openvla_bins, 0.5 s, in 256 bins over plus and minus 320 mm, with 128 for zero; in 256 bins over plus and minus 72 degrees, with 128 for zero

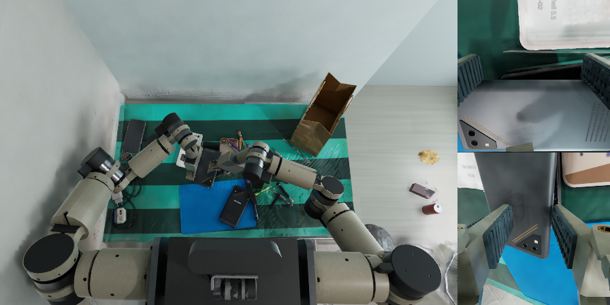R -60 80 1205, -52 30 80, 83 38 40, 34. L -138 60 1237, -3 29 96, 26 -92 29, 76. Camera 1226, 1 -30 -95

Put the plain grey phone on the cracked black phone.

130 122 131 133 126 123 100 129 123 130 128 128 122 255
